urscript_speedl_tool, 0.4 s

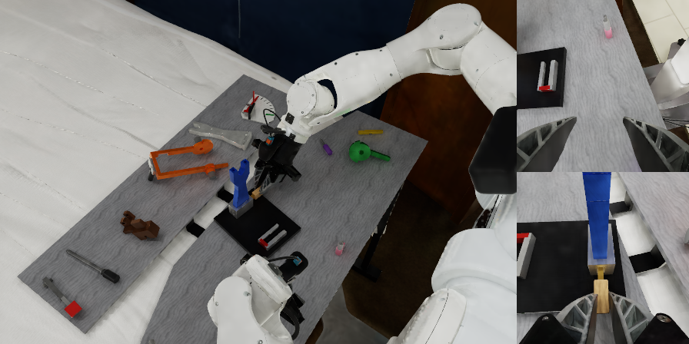R 7 864 643, -46 79 -40, -67 0 75, 14. L 44 799 360, 25 87 44, 65 19 -74, 50. Camera 1038, 0 78 63, 100 0 0

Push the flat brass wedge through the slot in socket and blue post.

speedl(in_tool([0.010, 0.001, 0.008, 0.00, 0.00, 0.00]), a=5) # right
rq_move(255) # right
speedl(in_tool([0.000, 0.000, 0.000, 0.00, 0.00, 0.00]), a=5) # left
rq_move(101) # left
